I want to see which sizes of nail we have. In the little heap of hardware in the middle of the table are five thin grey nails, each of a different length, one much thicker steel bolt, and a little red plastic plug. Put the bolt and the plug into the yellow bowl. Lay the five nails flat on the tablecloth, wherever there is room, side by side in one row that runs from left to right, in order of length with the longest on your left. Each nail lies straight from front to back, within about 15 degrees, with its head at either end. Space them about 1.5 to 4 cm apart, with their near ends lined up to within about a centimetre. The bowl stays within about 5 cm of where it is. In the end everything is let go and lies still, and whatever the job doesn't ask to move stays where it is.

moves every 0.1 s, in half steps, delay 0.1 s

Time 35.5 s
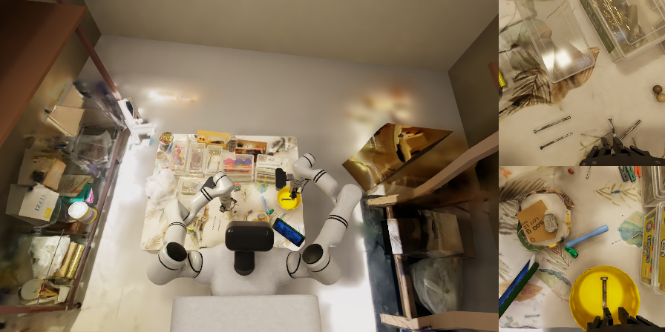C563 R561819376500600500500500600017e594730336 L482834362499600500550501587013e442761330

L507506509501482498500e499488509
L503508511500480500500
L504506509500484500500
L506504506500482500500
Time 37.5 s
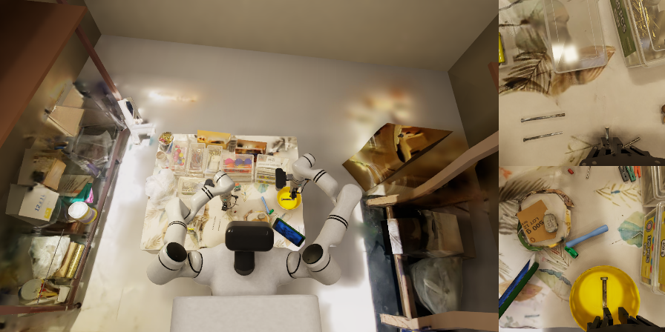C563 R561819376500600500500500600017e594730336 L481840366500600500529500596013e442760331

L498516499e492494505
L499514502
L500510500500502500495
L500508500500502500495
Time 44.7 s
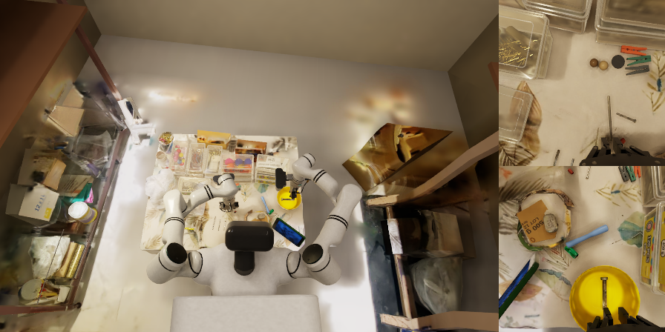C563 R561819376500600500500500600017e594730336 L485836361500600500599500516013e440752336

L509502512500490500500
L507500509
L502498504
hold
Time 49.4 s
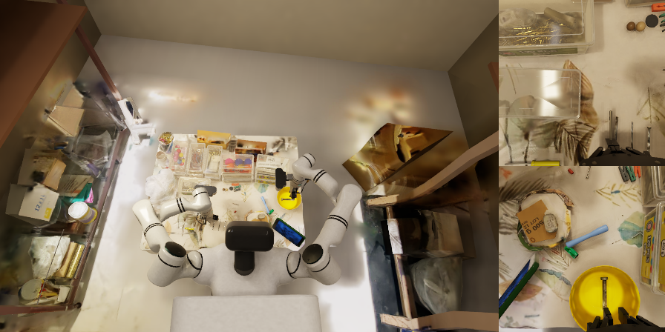C563 R561819376500600500500500600017e594730336 L460835344500600500599500489002e413752325

L494514494
L498518499
L498518496
L499516497
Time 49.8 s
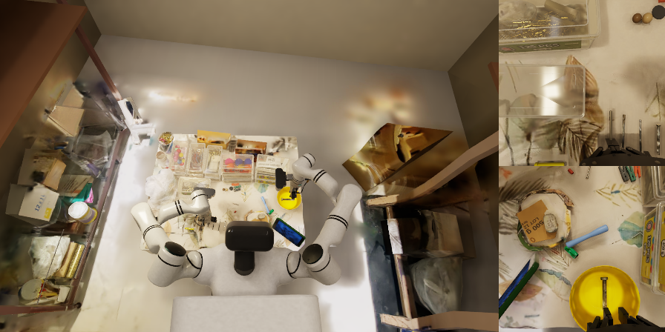C563 R561819376500600500500500600017e594730336 L459838344500600500599500489002e411754322

L499516497500502500500
L499510497
L499510497
L501514498
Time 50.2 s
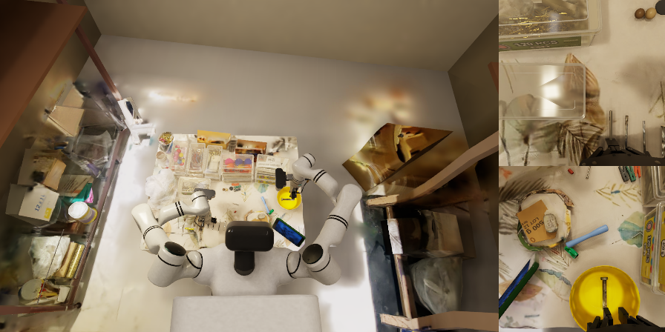C563 R561819376500600500500500600017e594730336 L459840344500600500599500488002e412755322

L501510498
L501504498
hold
hold
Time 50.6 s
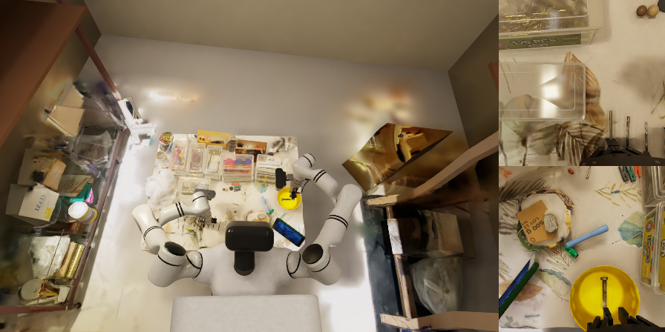C563 R561819376500600500500500600017e594730336 L459842343500600500599500488002e412755321

hold
L501500498500500500514
L501498498500500500513
L500474500500500500509
L498452499
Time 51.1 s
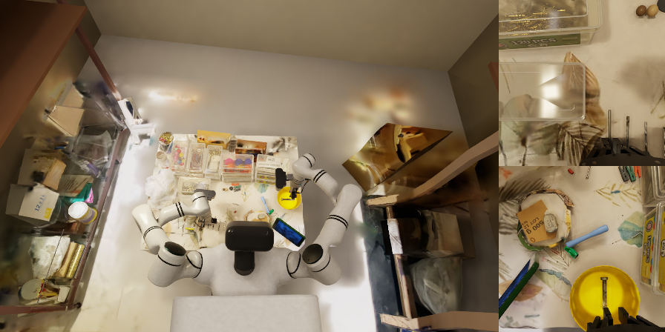C563 R561819376500600500500500600017e594730336 L459840343500600500599500488013e412755322

L501456505500490500500
L505470508500478500500
L517486515500470500500
L526496518500468500500
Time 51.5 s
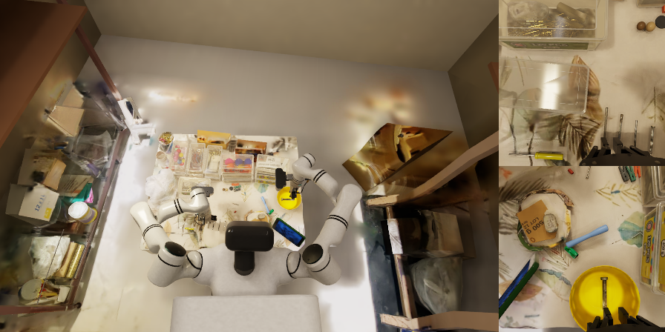C563 R561819376500600500500500600017e594730336 L460833345500600500600500503013e413753324

L536498521500466500500
L540498526500464500500
L542498527500466500500
L543498526500466500500
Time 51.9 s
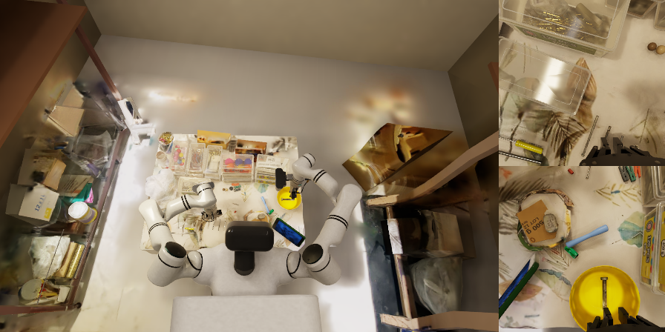C563 R561819376500600500500500600017e594730336 L467833350500600500595500530013e421755327

L543498526500466500500e551516512
L542498527500466500500e550516509
L541500525500464500500
L543500526500466500500
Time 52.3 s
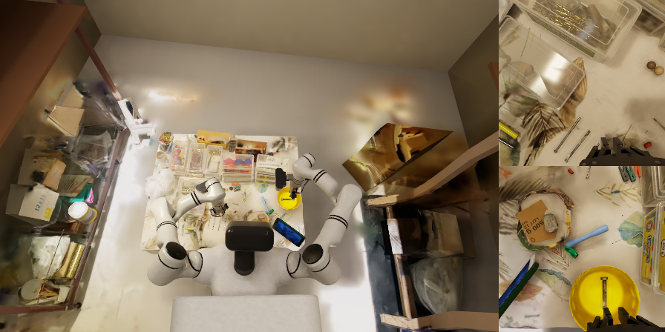C563 R561819376500600500500500600017e594730336 L475833356500600500583500555013e431757330

L543498526500466500500
L543498526501466498500
L545498527501466498500
L542498527500464500500
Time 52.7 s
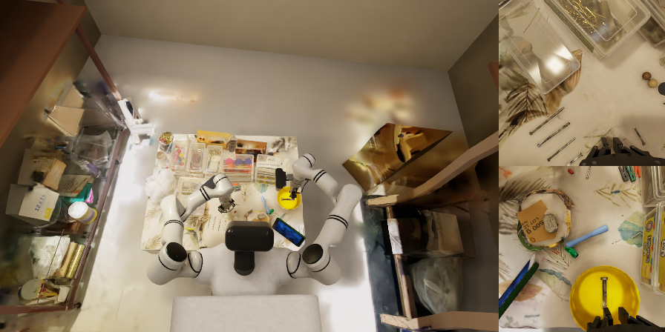C563 R561819376500600500500500600017e594730336 L483834361500600499566501575013e440757333

L541500525500468500500
L536502521501474498500
L530502516501480498500
L522504513500482500500
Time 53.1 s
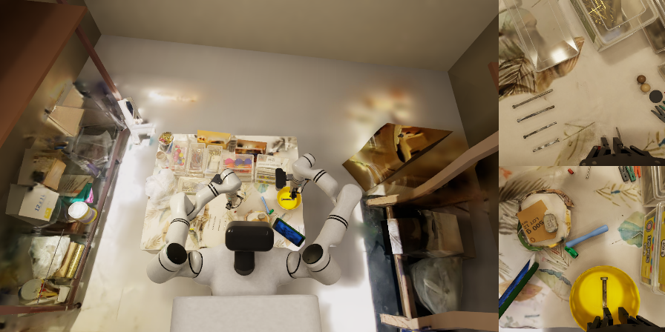C563 R561819376500600500500500600017e594730336 L489834366500600499548501588013e448755334

L519504511500482500500
L517504510502484501500
L515504506502488501500e511484509
L515504506501490498500e506484510
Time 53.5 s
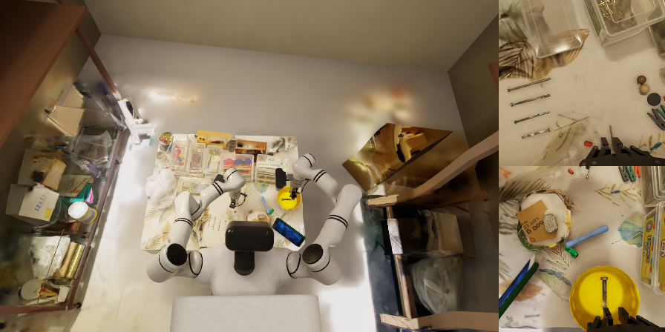C563 R561819376500600500500500600017e594730336 L493836367499600500538501593013e452754335

L511502509501482498500
L508504510500476500500
L509502505500486500500
L506500501
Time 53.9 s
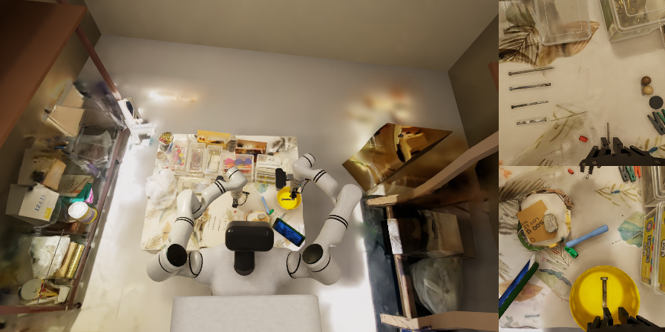C563 R561819376500600500500500600017e594730336 L494836369500600500526500597013e453752336

hold
hold
hold
L496506502
L491514504
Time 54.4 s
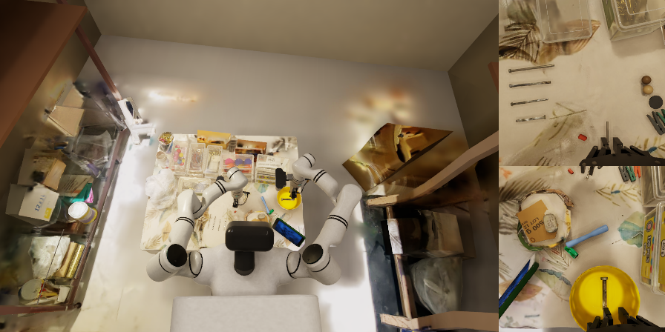C563 R561819376500600500500500600017e594730336 L494837369500600500525500597013e454752336

L488518504500502500500
L489518503
L493516500
L496514500
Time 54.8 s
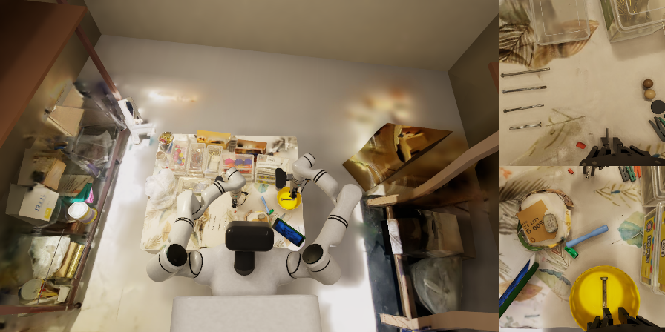C563 R561819376500600500500500600017e594730336 L492840370500600500526500596013e453753335

L498514499e500492504
L498516499e500492504
L500508504500500500495
L500508504500500500495
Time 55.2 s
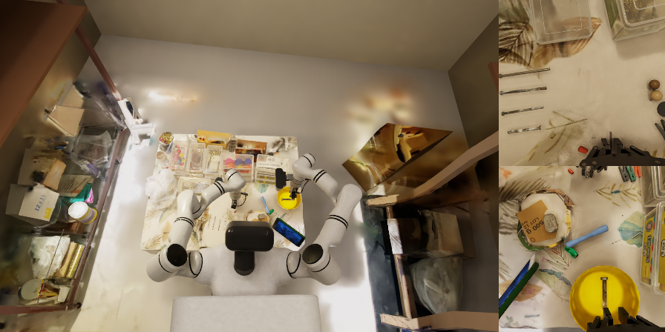C563 R561819376500600500500500600017e594730336 L492842369500600499526501596011e453752336

L500508504503500499494
L495506501502500501495
L496504500
L497502501
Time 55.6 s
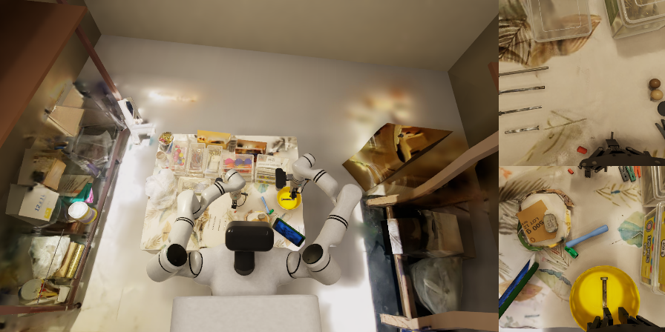C563 R561819376500600500500500600017e594730336 L493843369501600500526500596001e453753336

L497502501
L497502501
L497492501
L497482501
L496468500e487478513
L496460502e485474517
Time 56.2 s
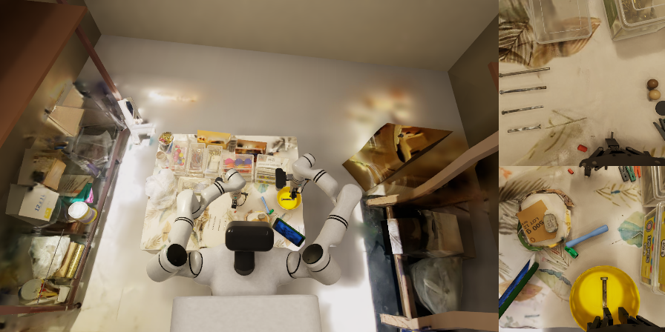C563 R561819376500600500500500600017e594730336 L493839369500600500526500597001e452751337

L497458505
L496462502
L499478502
L496492502
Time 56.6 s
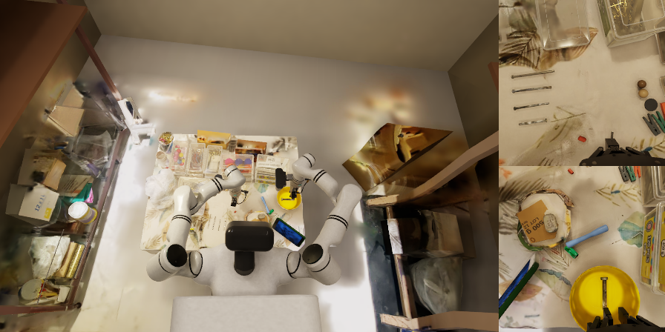C563 R561819376500600500500500600017e594730336 L492833369500600500526500596001e450748338

hold
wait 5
L500500496500512500500
L500500493500522500500
L494500483500530500500
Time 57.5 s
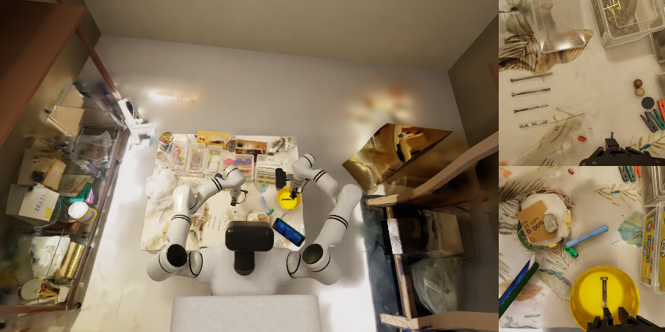C563 R561819376500600500500500600017e594730336 L493832369500600500534500594001e449748339

L491500476499534502500
L488502470499534502500
L489502468500536500500
L487502464498536499500
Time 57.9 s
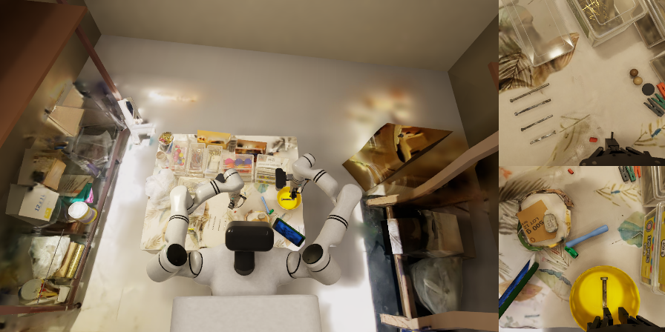C563 R561819376500600500500500600017e594730336 L491832363500600500558500581001e445749338

L487502467499534502500
L487502467499534502500
L488502465500536500500
L487502464500536500500
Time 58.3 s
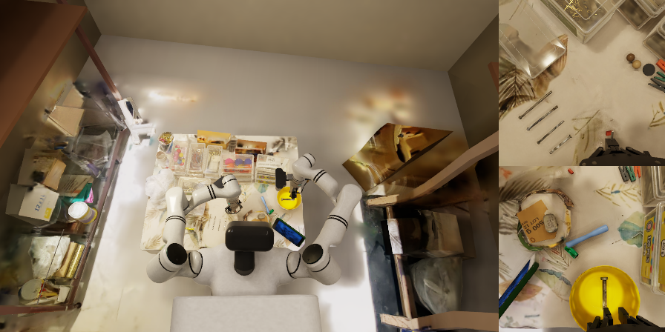C563 R561819376500600500500500600017e594730336 L489832356500600500578500563001e440750337

L488502465500536500500
L490502466500536500500
L488502465499534502500
L488500465499534502500
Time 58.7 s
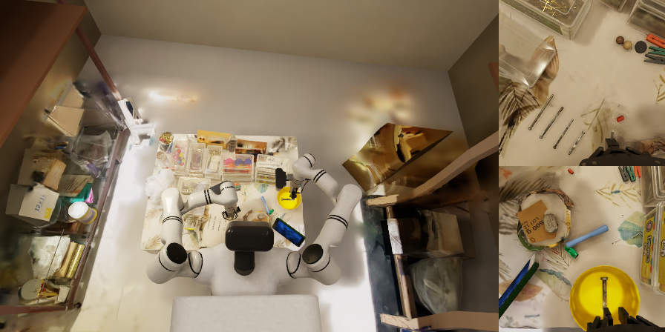C563 R561819376500600500500500600017e594730336 L488832348500600500592500540001e436750336

L488500465500536500500
L489504468500536500500e486512489
L489506468500536500500e488514488
L493516473500534500500
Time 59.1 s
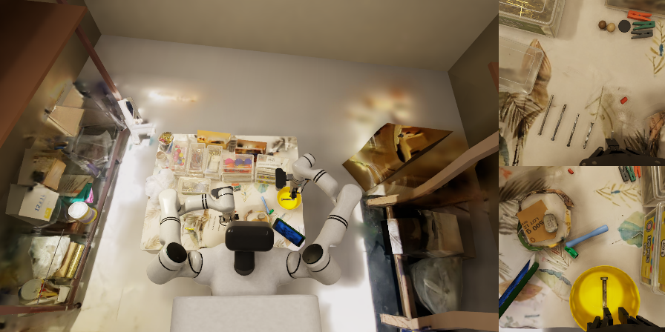C563 R561819376500600500500500600017e594730336 L486832342500600500599500513001e434751335

L493526480500534500500
L498518492500520500500
L499516497500506500500
L501520498500504500500
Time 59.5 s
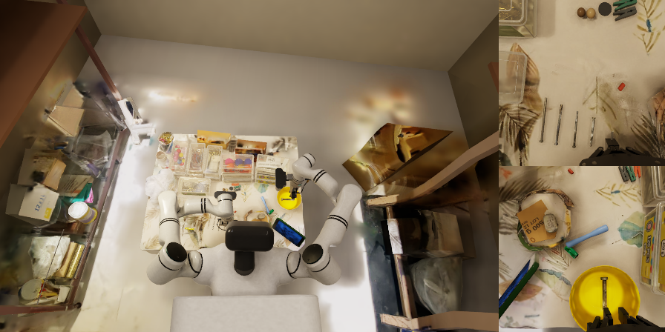C563 R561819376500600500500500600017e594730336 L485836339500600500600500497001e433753334

L502520497
L501516498
L501516498500504500500
L501510498
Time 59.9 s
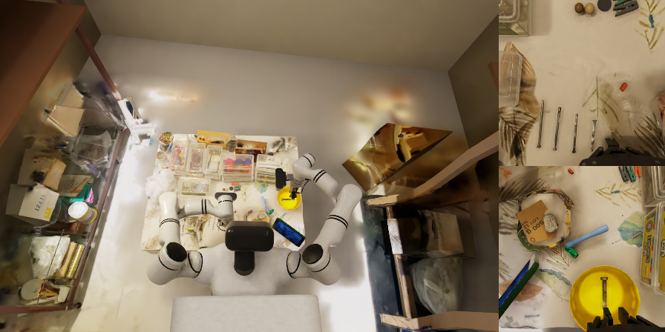C563 R561819376500600500500500600017e594730336 L484840339500600500600500495001e433754333

L503510499
L502514501
L501512498
L501504498
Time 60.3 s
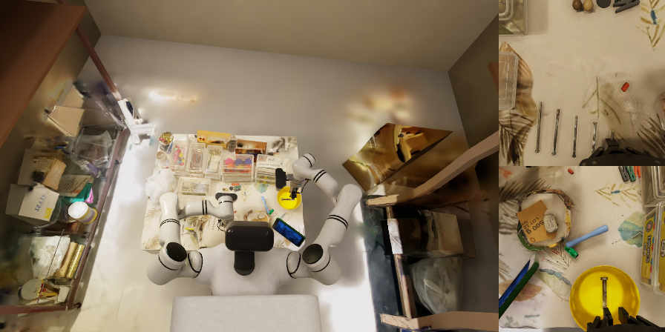C563 R561819376500600500500500600017e594730336 L484841339500600500600500495001e433755333

hold
hold
hold
R492500498500492500500 L501500498500500500513
R483500497500484500500 L501498498500500500513
